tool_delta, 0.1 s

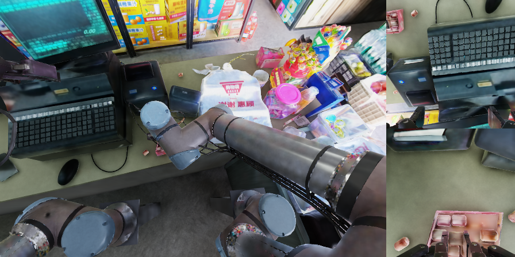R -91 670 239, -3 99 13, 98 1 17, 23. L -368 328 270, -5 86 51, -100 -1 -9, 87. Camera 766, 4 92 40, 100 -5 0

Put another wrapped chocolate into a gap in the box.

R497501516500500500477
